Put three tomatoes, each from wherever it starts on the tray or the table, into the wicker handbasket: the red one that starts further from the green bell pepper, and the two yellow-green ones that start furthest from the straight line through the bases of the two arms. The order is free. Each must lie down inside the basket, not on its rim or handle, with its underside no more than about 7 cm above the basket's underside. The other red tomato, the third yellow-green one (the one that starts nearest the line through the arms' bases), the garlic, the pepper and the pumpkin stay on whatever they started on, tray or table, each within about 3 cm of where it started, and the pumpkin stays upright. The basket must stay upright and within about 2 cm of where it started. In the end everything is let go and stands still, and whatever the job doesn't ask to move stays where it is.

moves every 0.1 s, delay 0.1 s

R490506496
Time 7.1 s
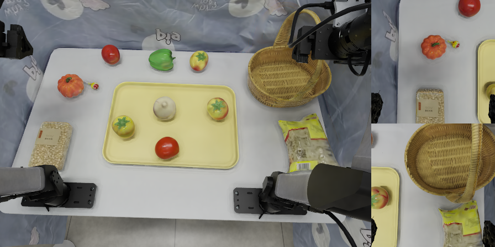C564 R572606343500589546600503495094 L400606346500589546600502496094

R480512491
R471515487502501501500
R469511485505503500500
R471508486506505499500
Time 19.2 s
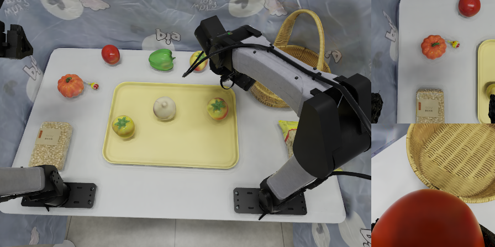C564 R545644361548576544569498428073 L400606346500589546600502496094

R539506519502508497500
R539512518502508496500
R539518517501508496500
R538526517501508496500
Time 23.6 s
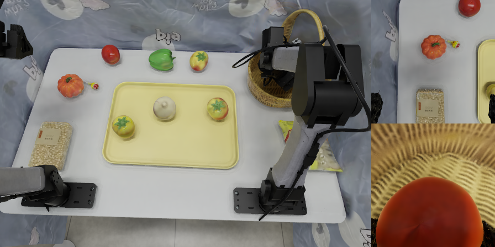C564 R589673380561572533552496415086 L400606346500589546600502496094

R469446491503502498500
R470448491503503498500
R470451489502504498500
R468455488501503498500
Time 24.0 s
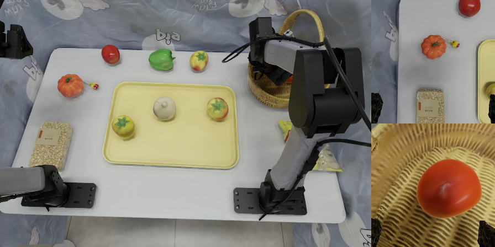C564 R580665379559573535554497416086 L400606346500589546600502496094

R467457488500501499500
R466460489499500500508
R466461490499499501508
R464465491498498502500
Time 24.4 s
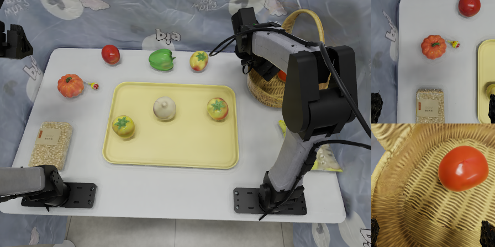C564 R568658379557574535556497417090 L400606346500589546600502496094

R462472492497497502500
R460480493495497503500
R458488494493496504500
R458497494491496504500
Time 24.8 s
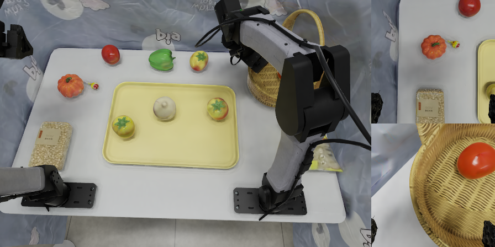C564 R556648381553575539559500420094 L400606346500589546600502496094

R458500494491496504500
R458501495491496505500
R457501496492495505500
R458502496492495505500
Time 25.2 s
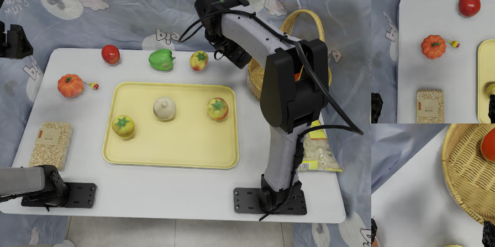C564 R540649383546580538565499424094 L400606346500589546600502496094

R457502496492495504500
R457504497492495504500
R458505497491495504500
R460507496491495504500
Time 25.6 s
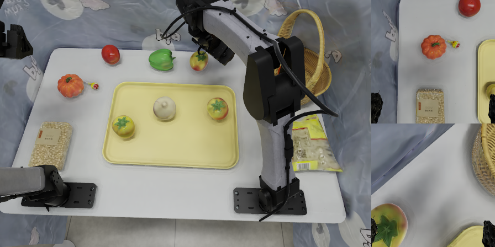C564 R528650387540584538569500428094 L400606346500589546600502496094

R461508496491495504500
R474505491492497502500
R477507491492497502500
R480508491492497502500
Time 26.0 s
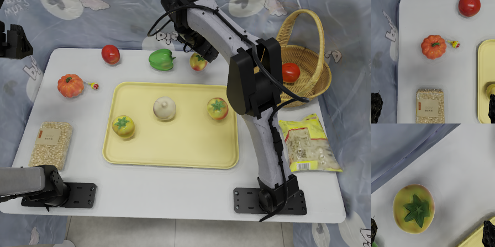C564 R516653390533587536574500432094 L400606346500589546600502496094

R478509495493497502500
R483507492494498501500
R487508490494497500500
R492508489494498500500
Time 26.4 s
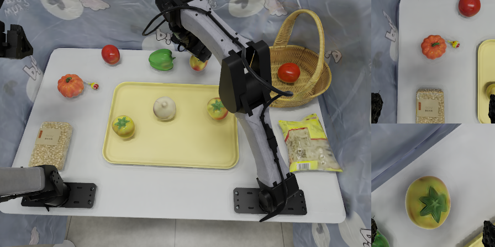C564 R511656392530589535575501434094 L400606346500589546600502496094

R493507492495498500500
R493508494495498500500
R493508495495497500500
R493506495496497501500
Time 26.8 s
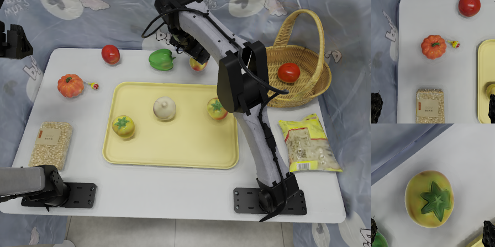C564 R509660392529590532575500434094 L400606346500589546600502496094

R494506495496497501500
R495504496497497501500
R495504496497498500500
R496503495497498500500
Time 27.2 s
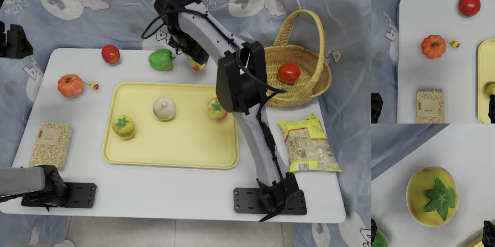C564 R508661392527591531577499436094 L400606346500589546600502496094

R496502495
R496500496
R496499496
R497498497
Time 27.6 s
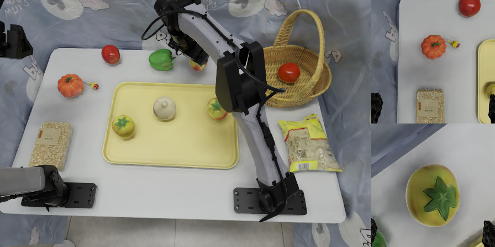C564 R508662392527592530577498436094 L400606346500589546600502496094

R499499497
R500500496
R500500496
R500500496
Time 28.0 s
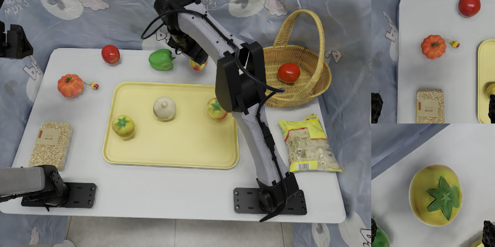C564 R508662392526592531577499436094 L400606346500589546600502496094

R500500497
R500501497
R499501498
hold
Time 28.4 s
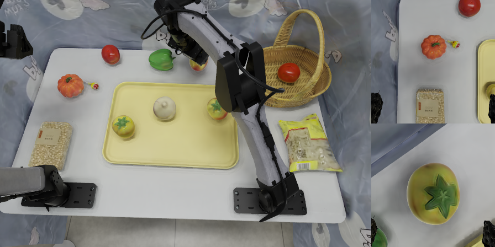C564 R508662391526592530577498437094 L400606346500589546600502496094

hold
hold
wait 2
R504510502
R507520503
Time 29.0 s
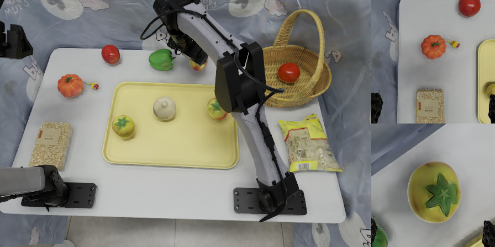C564 R507662391526592530578498437094 L400606346500589546600502496094

R509528507
R508527515503500501500
R506521521506500503500
R508522524507501503500
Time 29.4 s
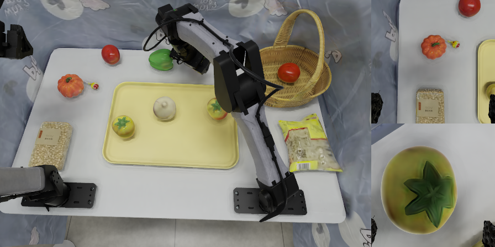C564 R509671388529592524578491438094 L400606346500589546600502496094

R509522521505501503500
R508519519504501502500
R505512516504501502500
R504508512504501502500
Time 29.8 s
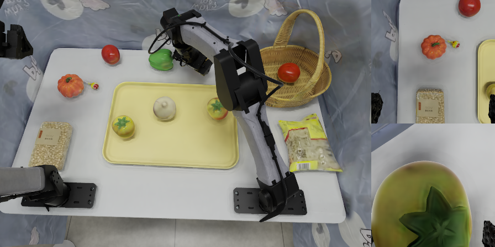C564 R511677392528592527578494438094 L400606346500589546600502496094

R503505510503501502495
R504503509503501502495
R504501509503501502490
R504501509503501501490
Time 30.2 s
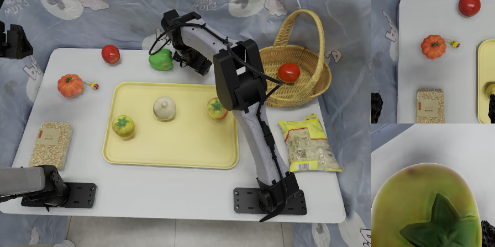C564 R511679393527592528579495438087 L400606346500589546600502496094

R504500507502501501490
R502500505502501501490
R500488500501501500490
R499476496500501500490
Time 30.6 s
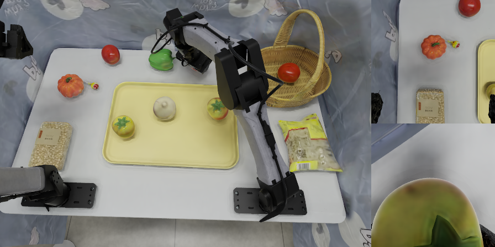C564 R512679395527592529578497437074 L400606346500589546600502496094

R501463491499502499490
R503451489499504498490
R509446484499505497490
R515446479498506496495
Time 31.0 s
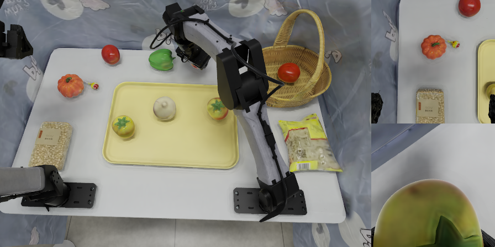C564 R512673395527592528577497437064 L400606346500589546600502496094

R515457480498506496495
R511460486501504497495
R507462493504503499505
R506464496505503499500
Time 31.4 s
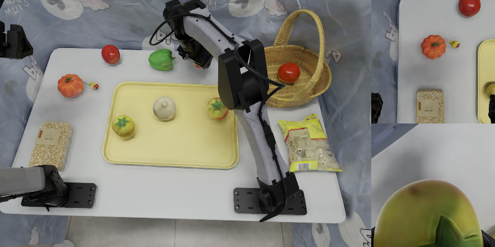C564 R514670391530593522576491435064 L400606346500589546600502496094

R506466497505503499500
R506469497504503499500
R505471498505502499500
R503478500504501499500
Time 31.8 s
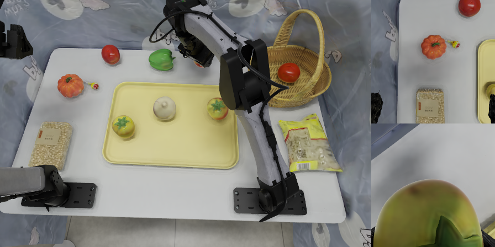C564 R515665390530592523575492434064 L400606346500589546600502496094

R502489501
hold
R500506500
R499508499
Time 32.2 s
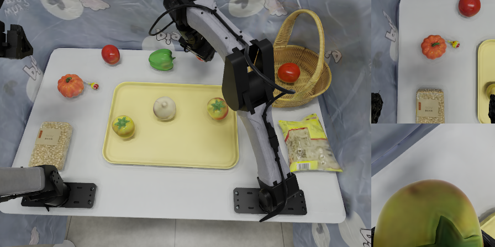C564 R516659390531591527574495433064 L400606346500589546600502496094

R499508500
R499508500
R499508500
R499508500
R499507500
R500507500
R500507500
R500507500
R499506500
R499504501
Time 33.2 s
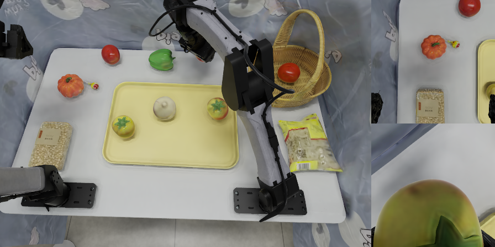C564 R516660390531591526574494433064 L400606346500589546600502496094

R499502501
hold
R499498501
R499498501
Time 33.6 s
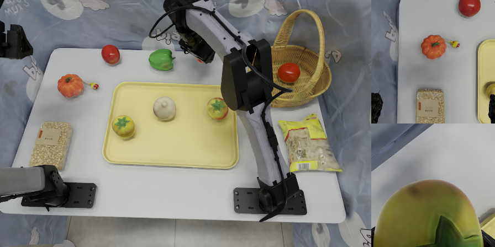C564 R516661390532591525574493433064 L400606346500589546600502496094

R509492496500502500500
R518487490500503499500
R528481484499505498500
R536471482500507498500
R538458484503508498500
R540455482504508498500
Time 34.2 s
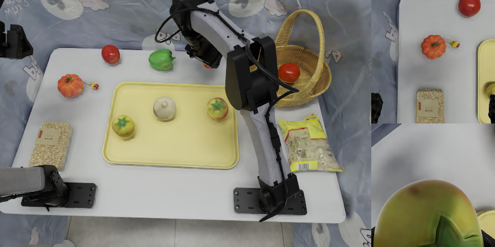C564 R523663386536592518571486431064 L400606346500589546600502496094

R540459477502508497500
R541464474500508496500
R542467474499508495500
R542468473498508495500
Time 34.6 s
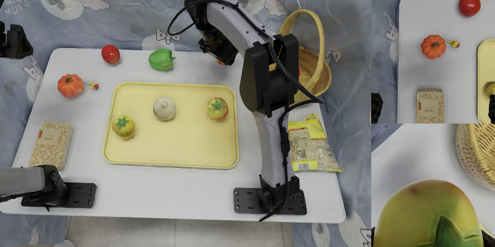C564 R534654382539591517566486426064 L400606346500589546600502496094

R544470472498508495500
R545472471498508495500
R546478472498507495500
R546483473499507495500
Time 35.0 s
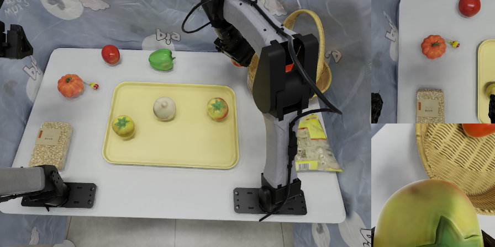C564 R546650376544589511559481422064 L400606346500589546600502496094

R544491476499506495500
R543495480500505496500
R540501487501505496500
R538504490502505496500
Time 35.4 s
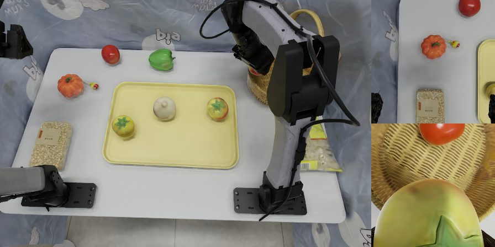C564 R559652369548588502551474418064 L400606346500589546600502496094

R536508493503505496500
R534510494503504496500
R532512497504503496500
R531513499505502496500
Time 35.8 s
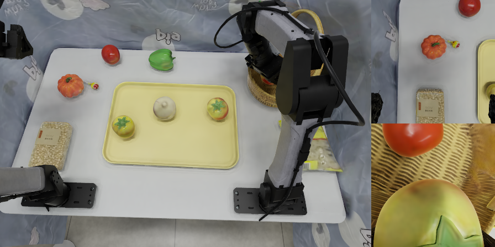C564 R570660365551586495545469416064 L400606346500589546600502496094

R521505501505501497500
R519505502505500498500
R517505503505499499500
R518509500504499499500
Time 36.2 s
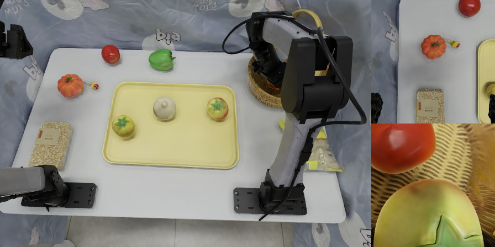C564 R577666365552585495543469415064 L400606346500589546600502496094

R515504500504499499500
R512502502504499499500
R510501502504498499500
R510501500503499499500
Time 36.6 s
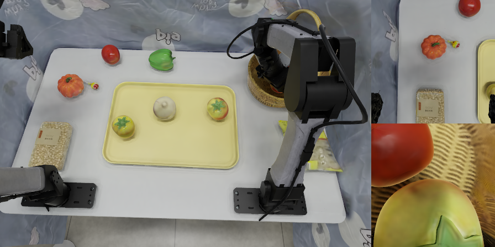C564 R580670365552585496543470415064 L400606346500589546600502496094

R510501499
R509500499
R509502499
R509503498
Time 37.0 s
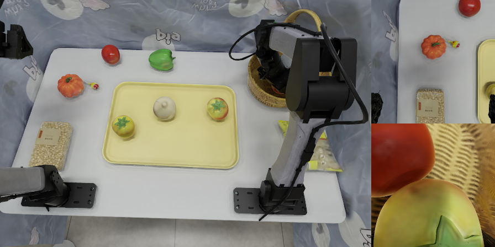C564 R582672365552585498543471414064 L400606346500589546600502496094

R508503498
R507501498501500499514
R505500497500500499513
R504499497500500499508
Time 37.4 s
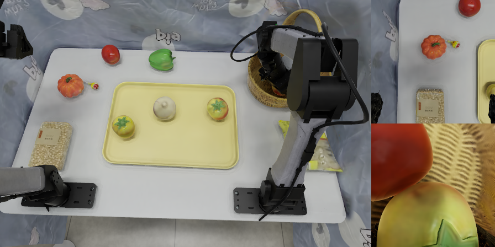C564 R584673366552585498543472414068 L400606346500589546600502496094

R504499496
R504499496
R504499496
R503499496
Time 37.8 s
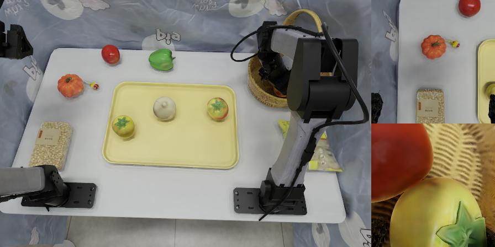C564 R584673366552585499543472414076 L400606346500589546600502496094

R502498498
R501496500
R501496501
R500496501
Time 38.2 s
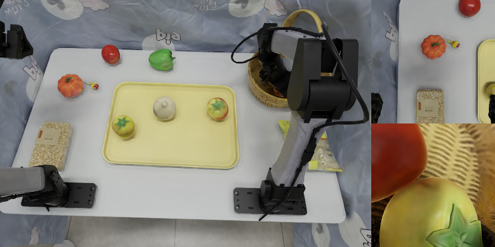C564 R585674365553585498543471415076 L400606346500589546600502496094

R500496501
R500496501
R500496501
R500496501
R500497501
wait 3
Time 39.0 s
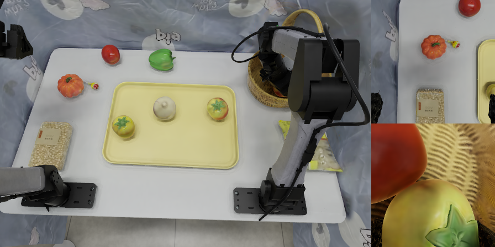C564 R585673365553585498543472414076 L400606346500589546600502496094

hold
R493490500500499500500
R487480500
R480470499498494501500
R474463499497489502500
R469461498495483503500
R468463495492479505500
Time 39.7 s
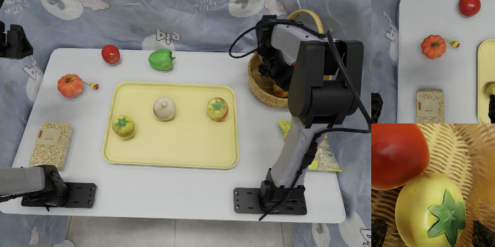C564 R581665365553585502548473417076 L400606346500589546600502496094

R466466493490477506500
R464469492489476507500
R460472491489475508500
R458474489489474509500
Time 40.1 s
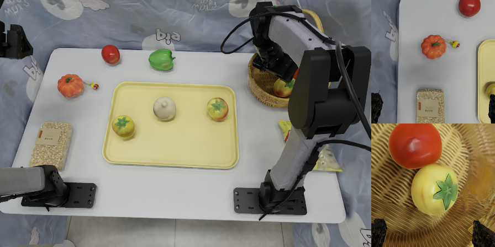C564 R573653365550586509564469430076 L400606346500589546600502496094

R457476487489474509518
R456478486489474509518
R454481484489474509509
R452485482489475509500
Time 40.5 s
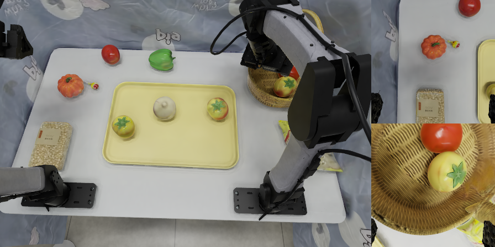C564 R563645363544589514580468450094 L400606346500589546600502496094

R451490479489475510500
R451493478489475510500
R452499476489475510500
R453504474489475510500
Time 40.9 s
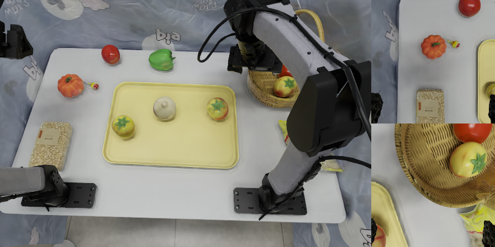C564 R553642359537591516590469470094 L400606346500589546600502496094

R454511472489475509500
R455517470488475509500
R455520471488475509500
R455521475489475510500
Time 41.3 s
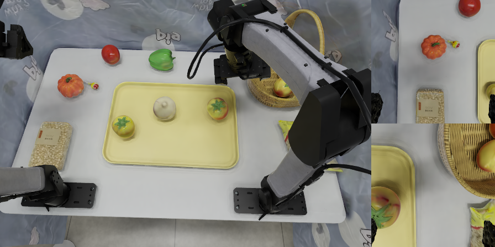C564 R540643351528595516596472498094 L400606346500589546600502496094

R464516484493482509500
R467517488494484509500
R470518490495485509500
R469520489494484509500
